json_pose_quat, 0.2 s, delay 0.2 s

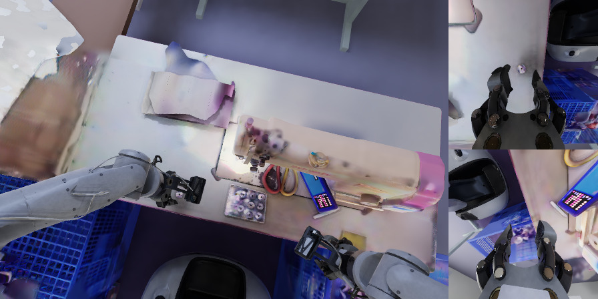R 279 -218 132, 7 20 -98, 94 -35 -1, 49. L 347 206 41, -1 -34 -94, -100 2 0, 41. Camera 297 90 916, 24 1 -97, 22 -97 5
{"right": {"position": [0.279, -0.218, 0.132], "rotation": [0.062, -0.816, -0.568, -0.083], "gripper": 0.049}, "left": {"position": [0.347, 0.206, 0.041], "rotation": [0.123, 0.689, -0.704, 0.121], "gripper": 0.041}}

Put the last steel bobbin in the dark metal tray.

{"right": {"rotation": [0.061, -0.816, -0.569, -0.083], "gripper": 0.050}, "left": {"position": [0.348, 0.206, 0.034], "rotation": [0.124, 0.689, -0.703, 0.122], "gripper": 0.042}}
